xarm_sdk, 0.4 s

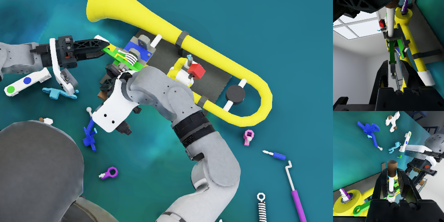R 284 77 139, 6 63 -77, 11 76 64, 18. L 367 125 141, 58 -81 -10, 5 16 -99, 25. Camera 6 -175 949, 33 14 -93, 40 -92 0
right.set_servo_cartesian([284.4, 76.9, 139.1, 140.5, -1.7, 173.0])
right.set_gripper_position(182)
left.set_servo_cartesian([367.3, 124.9, 141.2, -96.0, 7.9, -145.0])
left.set_gripper_position(259)

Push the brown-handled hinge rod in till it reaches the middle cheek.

right.set_servo_cartesian([286.2, 75.8, 140.1, 140.8, -1.4, 172.4])
right.set_gripper_position(0)
left.set_servo_cartesian([366.3, 124.1, 143.0, -95.3, 7.7, -145.3])
